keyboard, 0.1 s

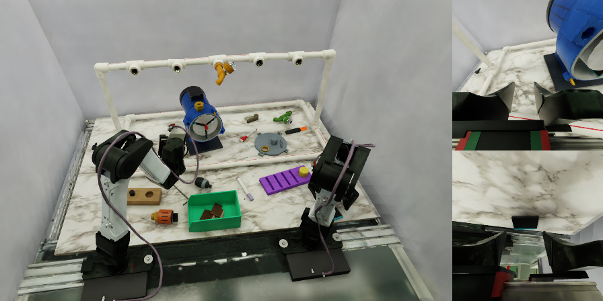R 380 847 579, 1 100 0, 94 -1 34, 84. L -229 776 836, -28 7 96, 94 22 26, 44. Camera 886, 0 70 72, 100 0 0

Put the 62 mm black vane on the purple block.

L> a9 r2 w1
